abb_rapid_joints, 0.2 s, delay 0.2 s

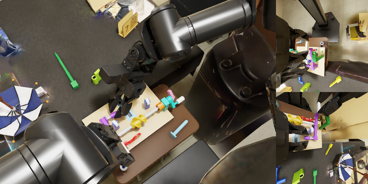R joints 109 -157 -86 -90 -49 38 29, 393 99 61, -8 57 -81, 100 3 -8, 22. L joints -101 60 -120 -140 -115 -56 9, 261 141 117, -1 -27 -96, 100 2 -2, 43. Camera 134 182 787, 35 -24 -91, -58 -82 0
T_ROB_R: MoveAbsJ [109.4,-157.0,-85.7,-89.7,-48.8,37.8,28.7], vmax, fine, tool0;
T_ROB_R: g_MoveTo 22.2;
T_ROB_L: MoveAbsJ [-101.3,59.8,-119.6,-140.4,-115.0,-55.8,8.8], vmax, fine, tool0;
T_ROB_L: g_MoveTo 43.0;

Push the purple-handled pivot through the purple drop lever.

T_ROB_R: MoveAbsJ [110.3,-155.8,-85.9,-90.0,-48.4,36.2,28.8], vmax, fine, tool0;
T_ROB_R: g_MoveTo 21.6;
T_ROB_L: g_MoveTo 0.0;
